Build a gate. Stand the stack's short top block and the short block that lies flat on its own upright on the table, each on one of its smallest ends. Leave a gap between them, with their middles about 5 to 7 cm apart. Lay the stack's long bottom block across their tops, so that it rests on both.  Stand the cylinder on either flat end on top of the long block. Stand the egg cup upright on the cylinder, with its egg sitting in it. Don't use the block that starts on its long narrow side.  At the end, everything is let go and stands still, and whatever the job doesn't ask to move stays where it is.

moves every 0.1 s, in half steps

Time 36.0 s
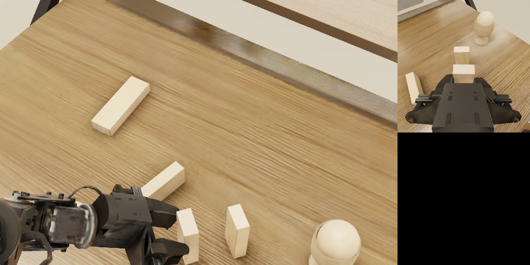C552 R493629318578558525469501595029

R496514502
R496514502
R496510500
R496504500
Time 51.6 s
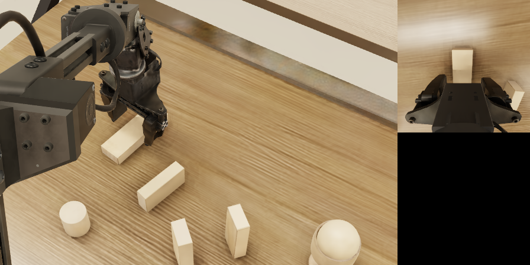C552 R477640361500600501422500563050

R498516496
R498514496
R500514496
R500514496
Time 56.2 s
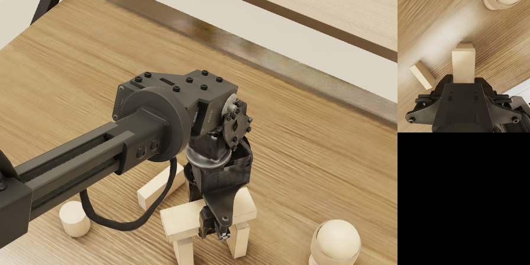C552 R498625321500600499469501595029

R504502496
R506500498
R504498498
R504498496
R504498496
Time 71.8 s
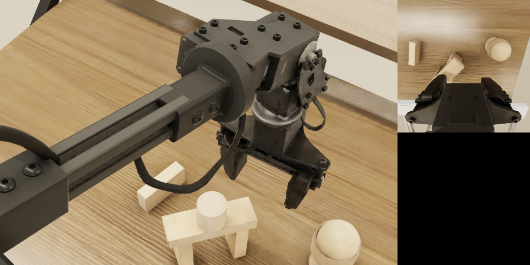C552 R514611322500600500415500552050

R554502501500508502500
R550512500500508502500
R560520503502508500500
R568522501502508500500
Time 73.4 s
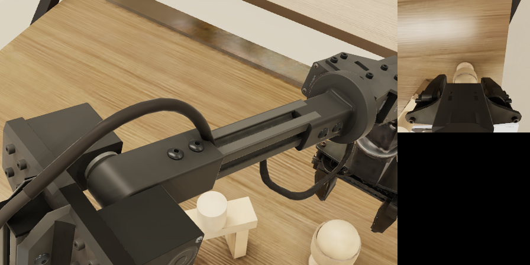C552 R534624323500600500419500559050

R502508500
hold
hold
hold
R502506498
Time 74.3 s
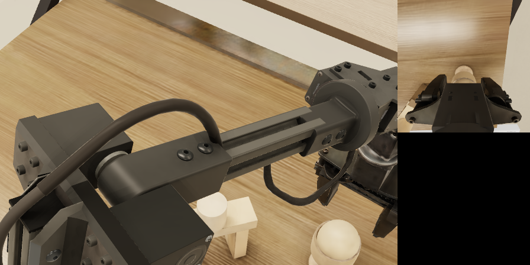C552 R535626323500600500419500559050

R500512496
R500516498
R500516498
R498514498
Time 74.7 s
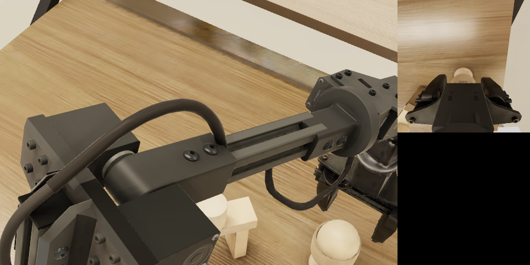C552 R536629323500600500419500559050

R496514496
R496512496
R496510494
R494508492
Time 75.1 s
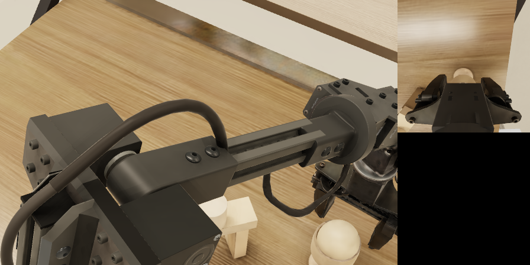C552 R535631322500600500419500559050

R494506492
R494500492
R492498490
R491498488
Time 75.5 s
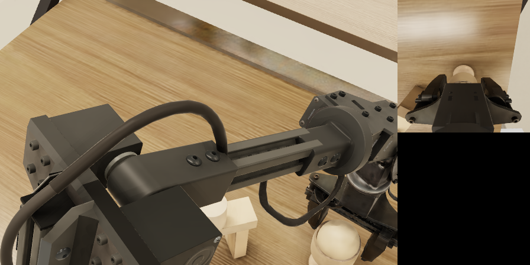C552 R534633320498600499419499559050

R493494488
R492492490
R492494490
R492494490
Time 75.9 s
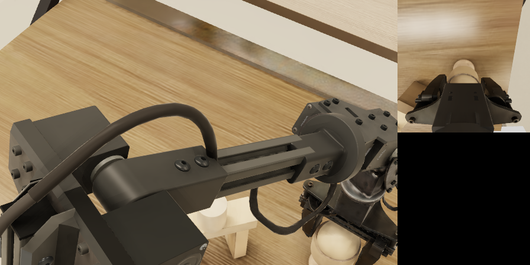C552 R532633318498600499419499559050

R493494488
R496494494
R500494498
R500494498
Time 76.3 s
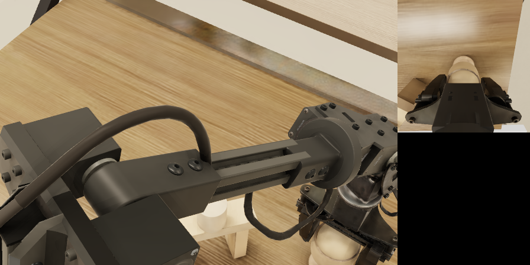C552 R531633317498600499419499559050

hold
hold
hold
hold
hold
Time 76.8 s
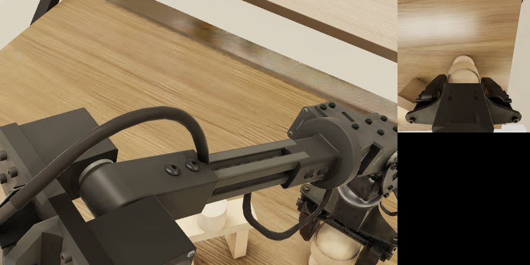C552 R531633317498600499419499559050

hold
hold
R500502500500502500460
R500500500500502500460
R500500500500500500460
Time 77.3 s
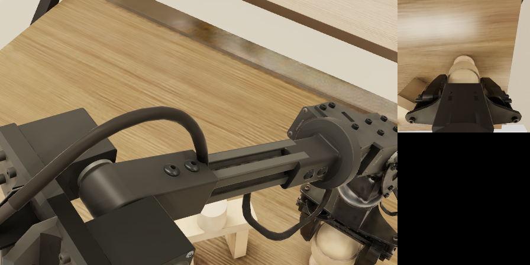C552 R531633317498600500419499559048

R500500500500500500460
R500500500500502500460
R500490500
R500478500
R500450500
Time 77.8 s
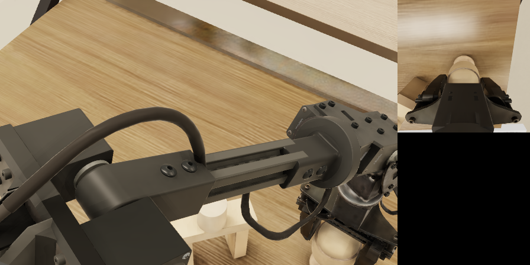C552 R530631316497600499419498559048

R498428502
R488412507
R471406511
R451406514
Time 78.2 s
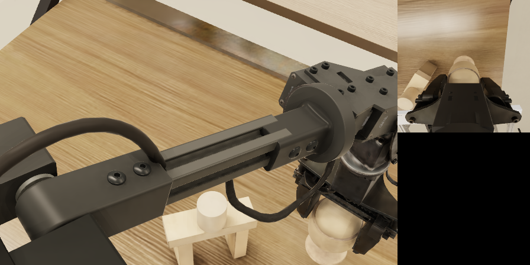C552 R527616315496600499421498561048

R437408517
R427416523502494496490
R425428522504494496490
R423446520502494498490
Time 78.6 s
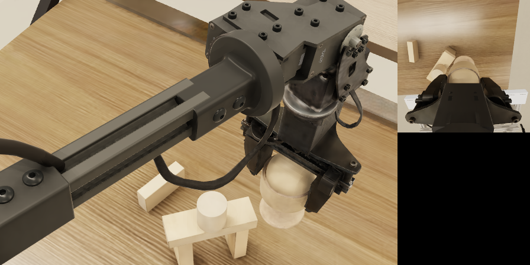C552 R514602317497600499421498561048

R431462519502494498490
R449480514
R455492512
R458500508
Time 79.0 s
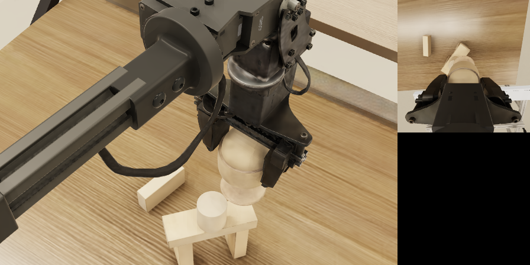C552 R505598319498600501420498561048

R460502508
R474500505
R484504505
R488512503
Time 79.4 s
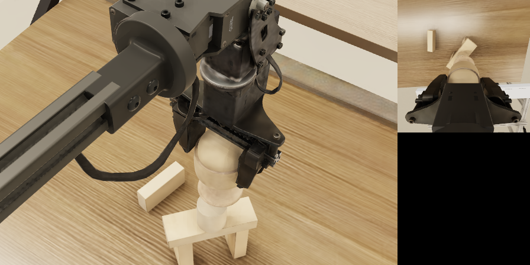C552 R501599319497600500420498560048

R488514503
R490512504
R492512504
R494512504
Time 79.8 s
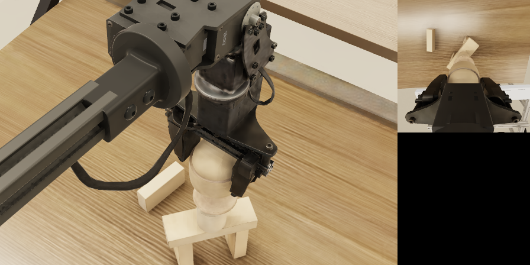C552 R500602319497600499420498560048

R494510504
R494506504
R496502504
R496498504
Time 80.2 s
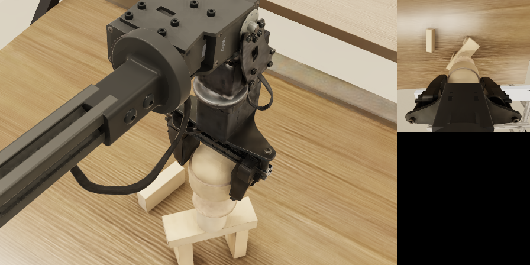C552 R500603319497600499420498560048

R496498504
R496498504
R496498504
R496500502
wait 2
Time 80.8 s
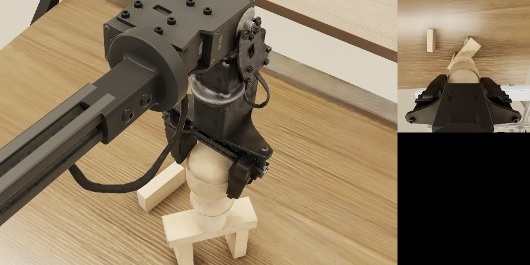C552 R499603320497600499420498559048

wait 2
R500506500
R500512500498502502490
R500510500
R502512500
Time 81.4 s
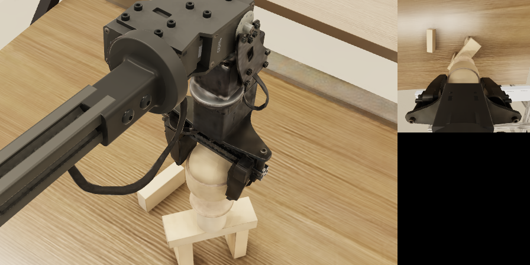C552 R499604320498600500420498560048

R502516500
R500514500
R498512500
R500510500
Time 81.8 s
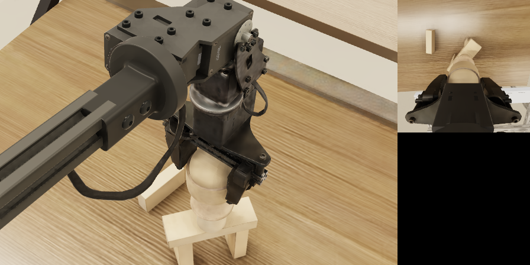C552 R499606320498600500420498560048

R500508500
R500506500
R500506500
R500506500
R500504500
R500504500
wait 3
R500502500500500502514
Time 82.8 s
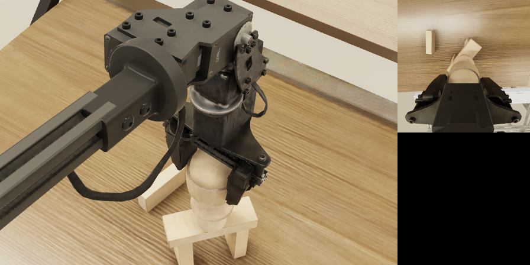C552 R499606320498600500420498560048

hold
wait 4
R500494500
R500490498
R500476500
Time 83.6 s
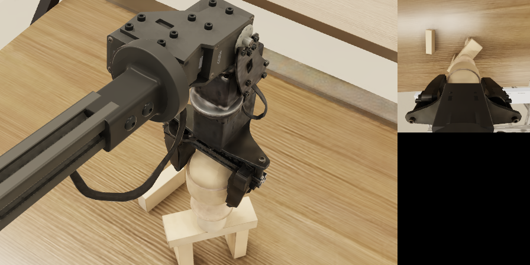C552 R499607320497600500420498560050

R502464500
R502454502
R502448502
R498448496
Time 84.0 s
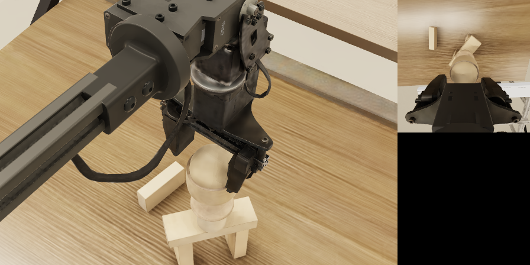C552 R499600320495600498420498560050

R492450490
R487464479
R485476477
R483484477
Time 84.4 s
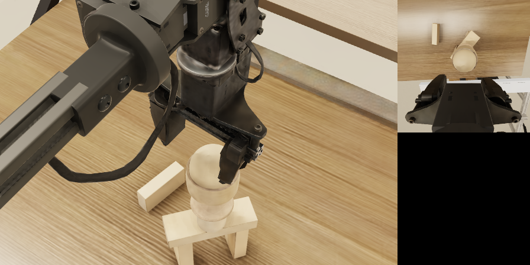C552 R497594317497600500420497560050

R485490477
R487492479
R493494488
R493494488
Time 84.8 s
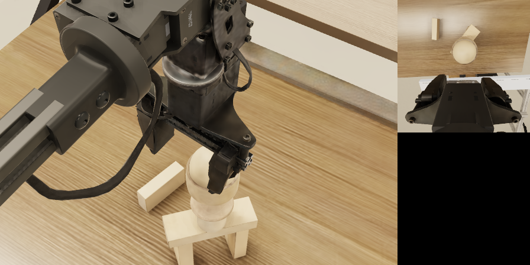C552 R495593314497600500420497560050

R491496486
R491496484
R491496484
R493496488
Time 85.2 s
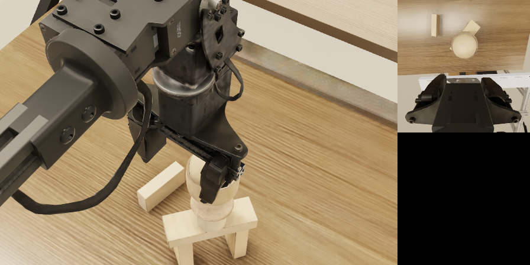C552 R493593312497600500420497559050

R496498494
R498498496
R498498496
R498498496
R498498496
R498498496
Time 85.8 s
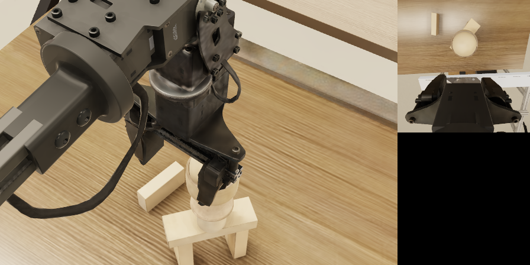C552 R493593312497600500420497559050

hold
hold
hold
hold
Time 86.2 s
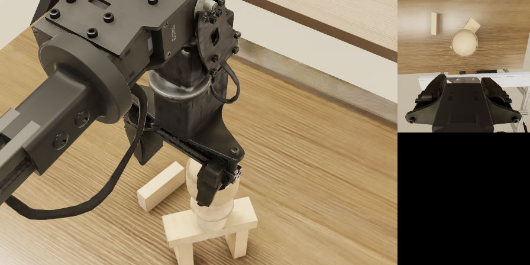C552 R493592311497600501420497559050

hold
hold
hold
hold
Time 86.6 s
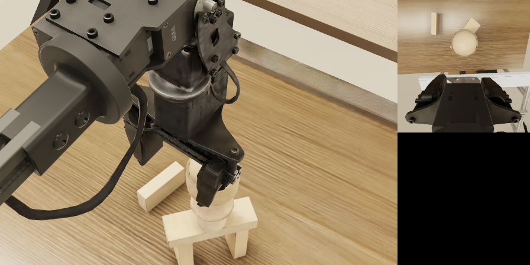C552 R493593311497600500420497560050

hold
hold
hold
hold
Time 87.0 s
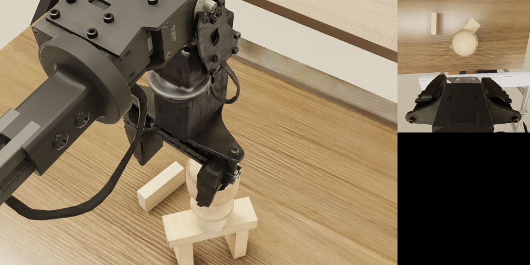C552 R493593311497600500420497560050

done
